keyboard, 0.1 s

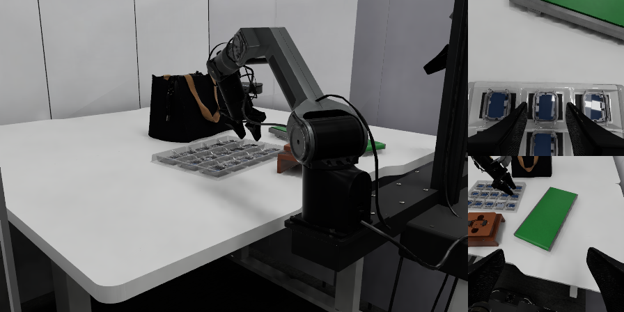R 487 67 1069, -69 57 45, 55 1 83, 100. L 44 257 1158, 32 87 38, 77 -1 -64, 45. Camera 302, 0 27 96, 100 0 0

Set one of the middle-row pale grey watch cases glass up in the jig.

L> f5 s1
